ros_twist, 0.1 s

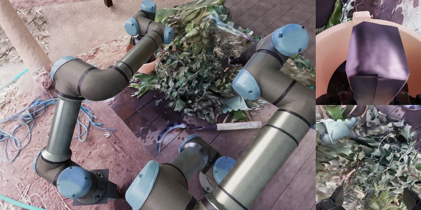R 373 -363 426, 48 0 -88, 0 100 1, 88. L 722 23 138, -7 18 -98, 49 86 13, 49. Camera -106 -32 1031, 47 -2 -88, -6 -100 -1

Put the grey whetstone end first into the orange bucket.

right_twist: {linear: {x: 0.000, y: 0.000, z: 0.000}, angular: {x: 0.00, y: 0.00, z: 0.00}}
right_gripper: {position: 0.088}
left_twist: {linear: {x: 0.000, y: 0.000, z: 0.000}, angular: {x: 0.00, y: 0.00, z: 0.00}}
left_gripper: {position: 0.016}
